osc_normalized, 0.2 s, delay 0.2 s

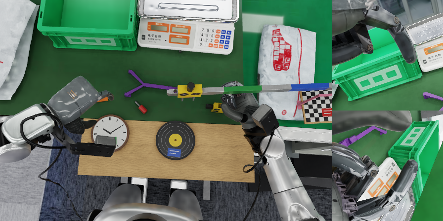R 395 -154 251, -7 98 18, 100 8 -4, 33, tips 69 134 109, 68 147 132, 26 100 80, 22 99 84, 8 124 87. L 335 153 246, 21 -24 -95, -80 52 -31, 66, tips 46 -115 133, 25 -157 151, -11 -109 87, -17 -112 85, -26 -133 88. Camera 209 -22 908, 20 2 -98, 9 -100 0

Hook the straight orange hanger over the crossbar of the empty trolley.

[-0.001, -0.003, -0.007, 0.000, 0.000, 0.000, 0.27, 0.000, 0.000, 0.000, 0.000, 0.000, 0.000, 0.000, 0.000, 0.000, 0.000, 0.000, 0.000, 0.000, 0.000, 0.000, 0.019, 0.083, -0.132, -0.034, 0.062, 0.115, -0.05, -0.004, -0.013, -0.011, -0.001, 0.011, -0.001, 0.000, 0.000, 0.000, 0.000, 0.000, 0.000, 0.000, 0.000, 0.000]
